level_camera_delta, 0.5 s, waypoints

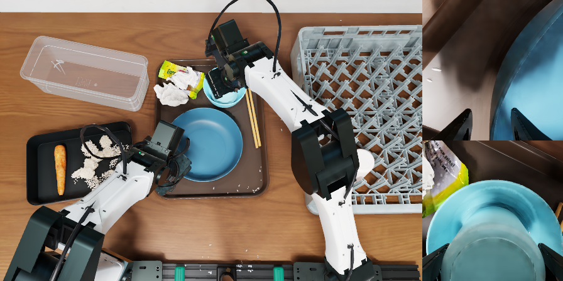R 33 834 459, -17 93 33, 89 1 45, 66. L -87 866 223, 20 96 21, 66 -29 70, 29. Camera 907, 0 94 33, 100 1 0

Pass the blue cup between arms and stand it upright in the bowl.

R509410490498514538458 L495478502502500500501
